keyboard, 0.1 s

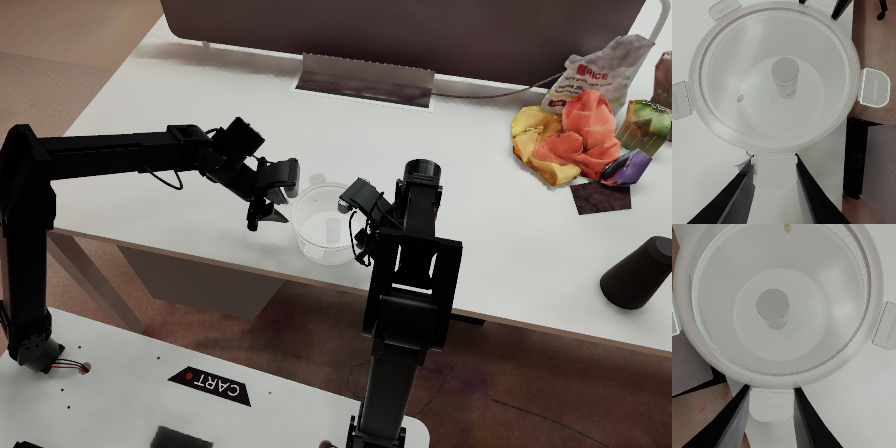R 61 756 514, -41 86 30, 62 2 78, 34. L -107 744 573, 58 81 1, -3 3 -100, 34. Camera 832, 0 81 59, 100 0 0

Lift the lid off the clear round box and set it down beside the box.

R> a1 w1 j1 x34 L> r4 j1 x34
